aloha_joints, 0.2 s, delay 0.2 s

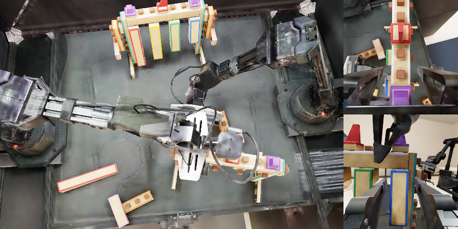R joints -12 32 23 101 101 32, -117 -39 200, -93 25 26, 27 96 4, 48. L joints -16 22 -25 0 65 -2, -163 -66 247, -13 -47 -87, -96 26 0, 63. Camera -273 25 910, 32 -2 -95, -11 -99 -1
[-0.272, 0.379, -0.428, 0.004, 1.142, -0.032, 0.99, -0.218, 0.551, 0.402, 1.759, 1.760, 0.566, 0.76]

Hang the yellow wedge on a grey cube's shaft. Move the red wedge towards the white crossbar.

[-0.273, 0.351, -0.430, 0.004, 1.161, -0.033, 1.00, -0.302, 0.568, 0.378, 1.651, 1.805, 0.556, 0.78]
